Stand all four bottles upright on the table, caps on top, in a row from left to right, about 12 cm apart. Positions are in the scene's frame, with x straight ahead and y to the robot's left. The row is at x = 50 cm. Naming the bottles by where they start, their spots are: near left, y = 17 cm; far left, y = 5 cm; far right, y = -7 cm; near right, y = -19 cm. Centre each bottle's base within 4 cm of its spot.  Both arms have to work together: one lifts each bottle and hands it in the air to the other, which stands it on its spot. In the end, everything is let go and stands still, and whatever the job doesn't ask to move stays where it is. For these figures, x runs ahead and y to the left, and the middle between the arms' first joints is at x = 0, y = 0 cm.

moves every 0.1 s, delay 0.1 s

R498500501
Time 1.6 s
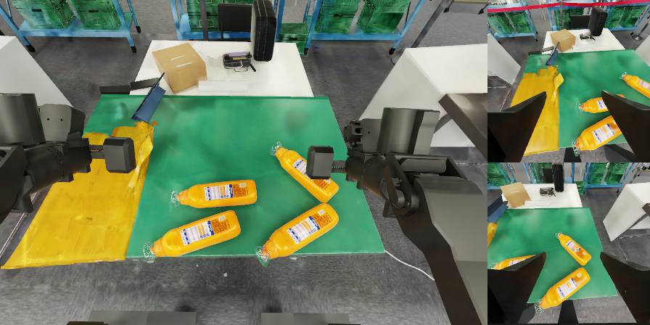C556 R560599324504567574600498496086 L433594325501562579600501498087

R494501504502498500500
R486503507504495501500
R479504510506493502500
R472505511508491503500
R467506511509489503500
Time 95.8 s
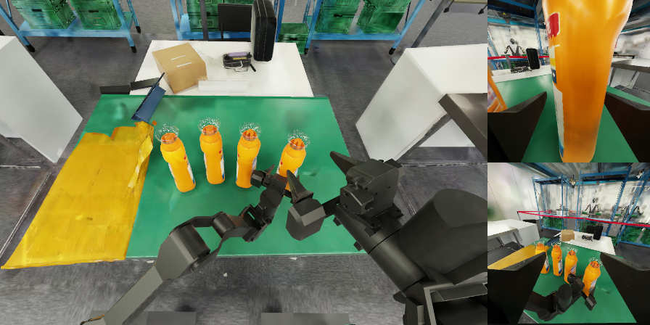C556 R533578305458518589590497543086 L545661354546505589589500454086

hold
L497500495
L495500489500501500500
L493499487
L493498486500502500500
L493498487
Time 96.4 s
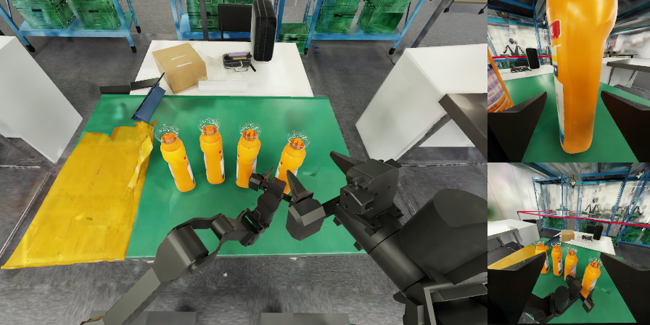C556 R533578305458518589590497543086 L543661350547505588588500453086

L495498490
L496495491500501501500
L497491490
L495491490
L494489491500501500500
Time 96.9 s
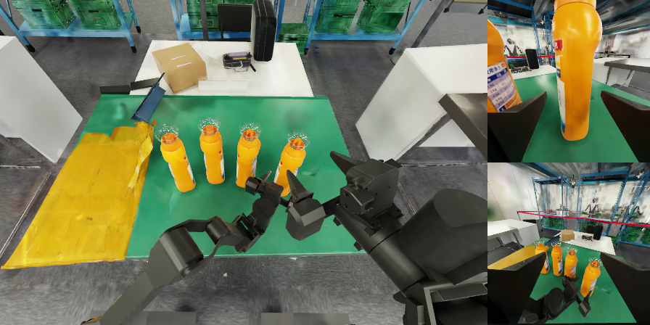C556 R533578305458518589590497543086 L540659345548506587587501451086

L495490490
L496490489
L495489489500502500500
L496493493
L496493494
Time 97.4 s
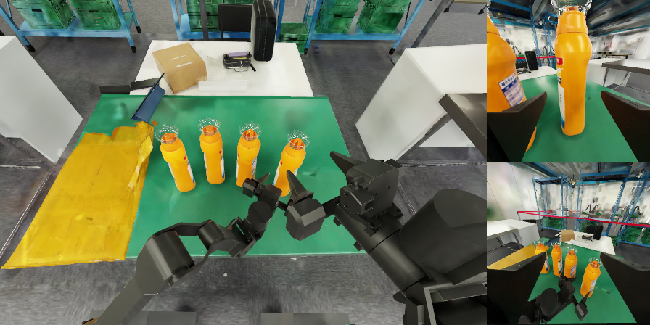C556 R533578305458518589590497543086 L538654340550506586586500450086

L496490492
L496489490
L495489491
L495489491500501500500
L495488491
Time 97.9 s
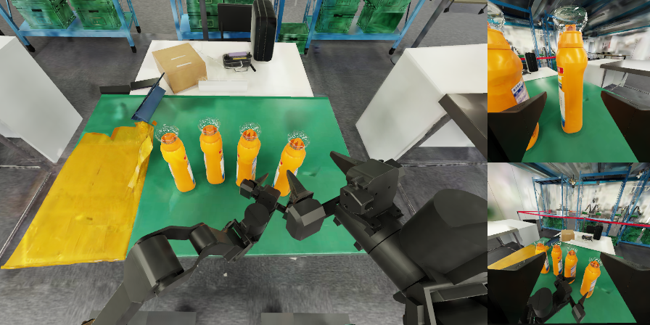C556 R533578305458518589590497543086 L536648336551505586586500449086

L496493493
L498496497
hold
hold
hold
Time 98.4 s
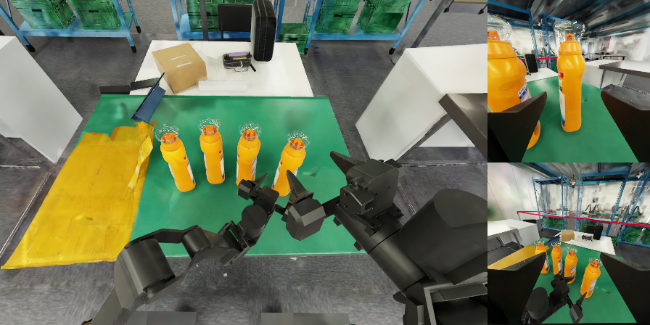C556 R533578305458518589590497543086 L535646334552505585585500448086

hold
hold
hold
hold
hold
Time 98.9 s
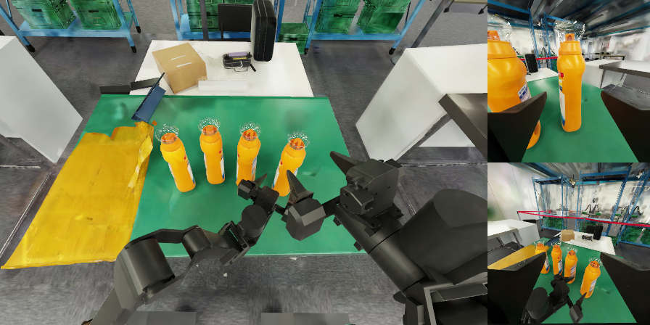C556 R533578305458518589590497543086 L535646334552505585585500448086

hold
hold
hold
hold
hold
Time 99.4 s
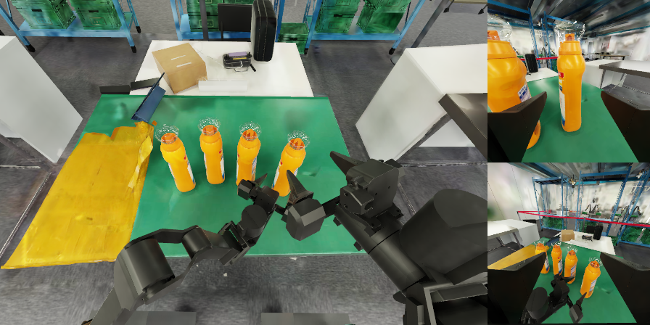C556 R533578305458518589590497543086 L535646334552505585585500448086

done
